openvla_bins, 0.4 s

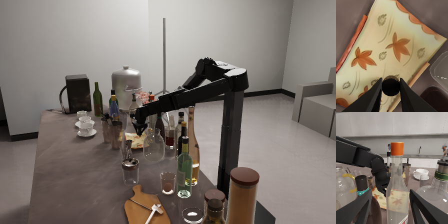R -22 -53 2065, -86 7 -50, -50 -28 82, 58. L -193 141 2001, -16 85 50, 70 -26 66, 27. Camera 887, 0 -94 -34

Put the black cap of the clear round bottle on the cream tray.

120 123 129 127 131 135 153 127 128 127 128 128 128 29
